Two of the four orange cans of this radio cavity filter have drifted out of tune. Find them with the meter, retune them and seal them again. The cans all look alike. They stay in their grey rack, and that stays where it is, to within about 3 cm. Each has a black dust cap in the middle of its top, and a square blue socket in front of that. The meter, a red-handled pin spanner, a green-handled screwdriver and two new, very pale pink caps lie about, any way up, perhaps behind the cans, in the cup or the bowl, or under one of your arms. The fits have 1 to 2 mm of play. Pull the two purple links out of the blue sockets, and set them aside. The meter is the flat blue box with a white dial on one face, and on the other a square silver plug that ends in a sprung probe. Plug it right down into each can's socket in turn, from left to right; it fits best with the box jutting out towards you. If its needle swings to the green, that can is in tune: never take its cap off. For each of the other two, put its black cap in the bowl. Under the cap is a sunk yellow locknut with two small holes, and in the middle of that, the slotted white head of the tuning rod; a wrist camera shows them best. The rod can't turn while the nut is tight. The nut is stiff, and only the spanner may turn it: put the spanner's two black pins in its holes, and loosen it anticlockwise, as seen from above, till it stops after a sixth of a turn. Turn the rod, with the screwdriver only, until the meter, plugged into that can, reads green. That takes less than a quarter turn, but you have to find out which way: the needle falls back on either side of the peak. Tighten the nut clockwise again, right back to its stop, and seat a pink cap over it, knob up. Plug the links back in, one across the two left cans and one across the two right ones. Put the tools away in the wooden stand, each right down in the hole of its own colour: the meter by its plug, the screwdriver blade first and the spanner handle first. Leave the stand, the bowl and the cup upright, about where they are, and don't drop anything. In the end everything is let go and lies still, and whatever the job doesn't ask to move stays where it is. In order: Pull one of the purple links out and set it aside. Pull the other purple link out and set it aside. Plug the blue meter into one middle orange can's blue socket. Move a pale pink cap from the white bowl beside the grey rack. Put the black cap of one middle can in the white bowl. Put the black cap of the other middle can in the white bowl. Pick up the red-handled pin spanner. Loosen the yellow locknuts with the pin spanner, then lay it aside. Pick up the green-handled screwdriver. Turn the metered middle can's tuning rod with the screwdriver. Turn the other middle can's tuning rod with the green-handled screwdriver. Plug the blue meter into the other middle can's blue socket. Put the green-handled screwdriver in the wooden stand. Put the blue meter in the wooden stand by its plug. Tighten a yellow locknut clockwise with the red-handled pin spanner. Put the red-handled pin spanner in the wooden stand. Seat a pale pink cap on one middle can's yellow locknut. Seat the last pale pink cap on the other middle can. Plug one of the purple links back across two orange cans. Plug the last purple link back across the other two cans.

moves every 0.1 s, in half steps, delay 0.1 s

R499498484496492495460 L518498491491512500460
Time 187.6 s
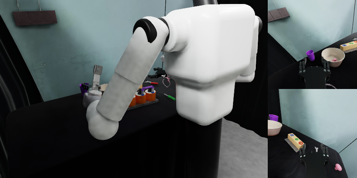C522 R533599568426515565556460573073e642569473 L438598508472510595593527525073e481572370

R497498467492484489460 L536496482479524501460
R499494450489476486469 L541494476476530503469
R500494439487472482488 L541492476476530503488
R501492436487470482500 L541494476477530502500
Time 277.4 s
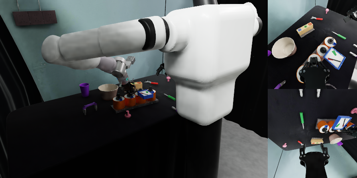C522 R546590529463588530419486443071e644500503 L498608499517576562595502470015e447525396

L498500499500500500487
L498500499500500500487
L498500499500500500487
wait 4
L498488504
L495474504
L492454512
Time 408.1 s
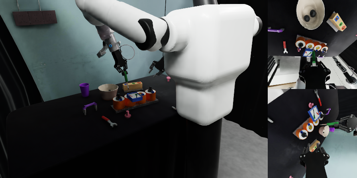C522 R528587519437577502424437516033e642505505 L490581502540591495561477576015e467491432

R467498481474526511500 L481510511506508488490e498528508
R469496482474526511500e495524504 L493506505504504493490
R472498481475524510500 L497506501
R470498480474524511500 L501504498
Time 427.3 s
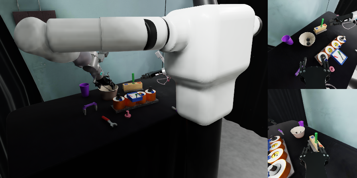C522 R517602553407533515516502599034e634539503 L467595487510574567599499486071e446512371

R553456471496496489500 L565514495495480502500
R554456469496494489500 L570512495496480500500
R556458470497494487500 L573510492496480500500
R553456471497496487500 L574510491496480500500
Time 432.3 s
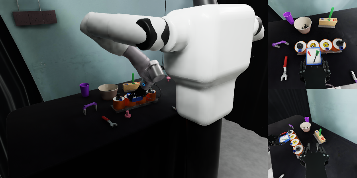C522 R536588541412547507511505599034e655523496 L506609481468577555589505546064e466507435

L500442500
L499432502
L499430502
L494454533
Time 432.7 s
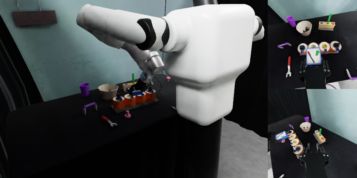C522 R536588541412547507511505599034e655523496 L505599481468578554589505546064e465502432

L489482562503504499490
L484494566503504499490e486514488
L483498565500504500490e488522489
L485506569499504497490
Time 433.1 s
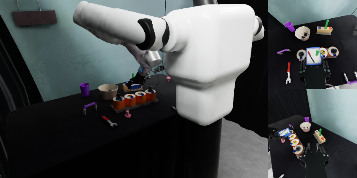C522 R536588541412547507511505599034e655523496 L504595492470577556591505542064e463500430

L483506572501504498490
L488502546
L490502546501502498490e495528497
L492504561499504497490e494538499
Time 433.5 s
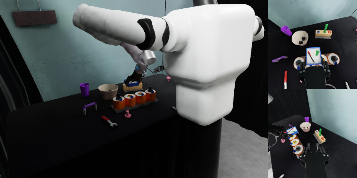C522 R536588541412547507511505599034e655523496 L501596504472578557592504539064e463503430

L483506570499502497490
L490502546
L492502547501504498490e503528504
L491506563501506498490e504538506
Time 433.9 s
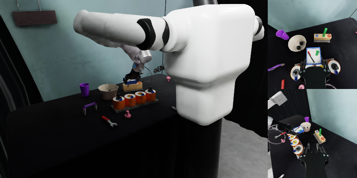C522 R536588541412547507511505599034e655523496 L499597515475578557593503536064e463508431

L484508571501502498490
L493504546
L492502547501504498490e509528509
L489504562499506497490e514534512
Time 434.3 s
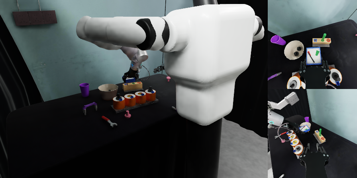C522 R536588541412547507511505599034e655523496 L496598527477579558594503533064e465513434

L485506569499502497490
L494502546
L493502539500502500490
L494506542501504498490e516524513
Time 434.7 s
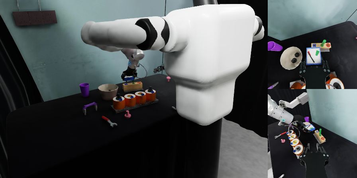C522 R536588541412547507511505599034e655523496 L494600538480579557595502531064e468518437

L493504541e517528511
L496508529499502497490
L498504526
L495500522
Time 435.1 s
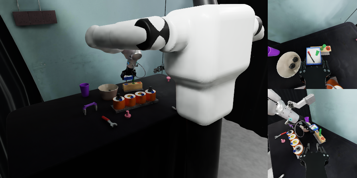C522 R536588541412547507511505599034e655523496 L492601545482580558596501528064e472521439

L500500518
L502506510
L502512505
L501514503e504520497
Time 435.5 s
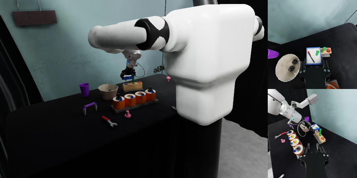C522 R536588541412547507511505599034e655523496 L492602548482580558596501528064e474522441

L501512503e502520496
L503508499
hold
hold
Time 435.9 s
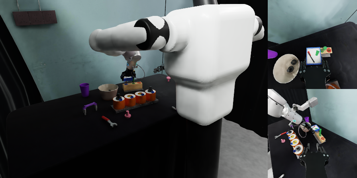C522 R536588541412547507511505599034e655523496 L492604548482580558596501528064e475525441

hold
L499500502
L499504502
L499516502
L501526503
L503534499
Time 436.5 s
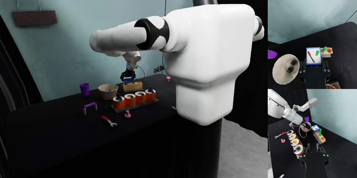C522 R536588541412547507511505599034e655523496 L492606548482579558596501528064e475526441

L503532499
L503524499
L502518501e505522496
L499516502e505524496
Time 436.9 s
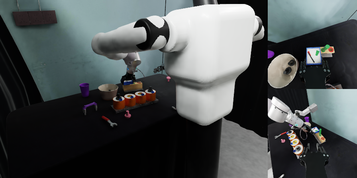C522 R536588541412547507511505599034e655523496 L492611548482579558596502528064e477529441

L501518498
L501516498
L502512501
L502512501
